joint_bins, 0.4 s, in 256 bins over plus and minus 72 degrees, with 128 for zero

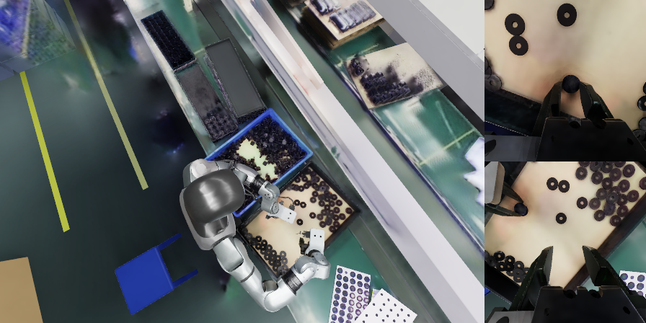R joints -29 -68 5 -4 8 48 75, 270 -264 90, 24 32 -92, 78 -62 -1, 45. L joints -70 -3 -52 24 -85 71 48, 231 -121 18, 23 -31 -92, -81 -58 0, 27. Camera 79 -69 984, 12 24 -96, 88 -47 0

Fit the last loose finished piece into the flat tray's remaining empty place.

128 128 128 128 128 128 128 143 149 147 149 73 107 127 170 36
